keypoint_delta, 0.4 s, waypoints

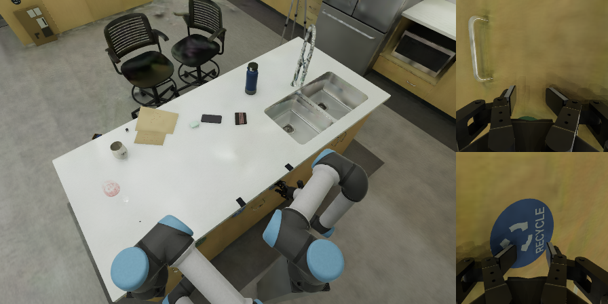R 311 1470 681, -63 57 54, 34 82 -46, 40. L -230 1471 266, -53 58 62, -35 -81 47, 40. Camera 1338, 0 84 55, 100 0 0

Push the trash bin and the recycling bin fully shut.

R496501502498495502501503498 L494497508498495502500503498
